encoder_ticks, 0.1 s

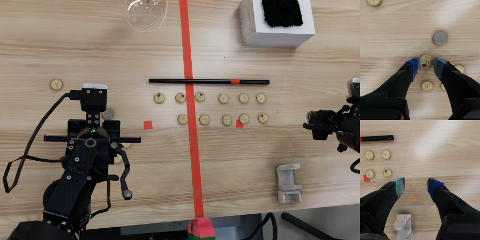R joints -6 40 -10 92 41 -13 -48, 287 -262 93, 49 -3 -87, -6 -100 0, 33. L joints -11 -40 42 78 -51 19 37, 281 212 30, 40 -2 -91, -5 -100 0, 24. Camera 151 201 701, 20 -24 -95, -6 -97 23
1979,2506,1935,3093,2513,1897,1507,33,1921,1594,2528,2934,1467,2260,2470,24

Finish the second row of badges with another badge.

1979,2506,1935,3093,2513,1897,1507,33,1911,1612,2546,2954,1490,2279,2483,12
